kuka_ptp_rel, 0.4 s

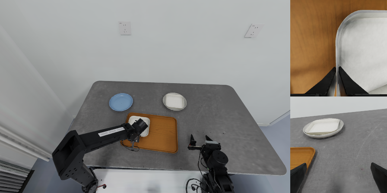R joints 2 2 1 -12 0 6, 238 -297 109, 97 2 -25, -1 -99 -11, 88. L joints -46 93 57 -35 -16 -126, 269 83 44, 38 -3 -92, 92 -13 38, 3. Camera -73 23 791, 68 1 -73, 2 -100 0

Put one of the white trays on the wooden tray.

L: PTP_REL {A1 0.23, A2 2.00, A3 -2.56, A4 4.73, A5 -0.09, A6 0.03}
L: GRIP(0.0)
